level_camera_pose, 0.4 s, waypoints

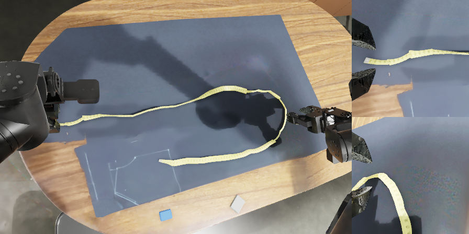R 711 788 327, 9 86 50, -90 28 -33, 43. L -85 801 229, 12 99 2, 13 0 -99, 35. Camera 848, 29 91 30, 95 -31 0
R678697332509586550410528467043 L479700307512599502513500401035

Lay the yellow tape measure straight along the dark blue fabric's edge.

R678699332516588545402510514037
